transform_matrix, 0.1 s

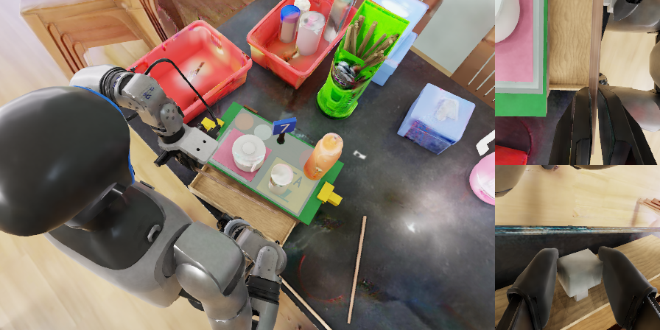R 83 -96 38, 10 45 -89, 14 88 46, 31. L 154 6 171, -16 -35 -92, -99 10 13, 5. Camera -4 -202 809, 31 15 -94, 43 -90 -1
right matrix: -0.985 0.139 0.103 0.083 0.171 0.877 0.449 -0.096 -0.028 0.460 -0.888 0.038; gripper: 0.031
left matrix: -0.042 -0.987 -0.157 0.154 -0.930 0.096 -0.354 0.006 0.365 0.131 -0.922 0.171; gripper: 0.005

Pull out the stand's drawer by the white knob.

right matrix: -0.985 0.139 0.103 0.083 0.171 0.877 0.449 -0.096 -0.028 0.460 -0.887 0.038; gripper: 0.008
left matrix: -0.087 -0.993 -0.082 0.156 -0.955 0.107 -0.276 -0.012 0.283 0.055 -0.958 0.147; gripper: 0.000
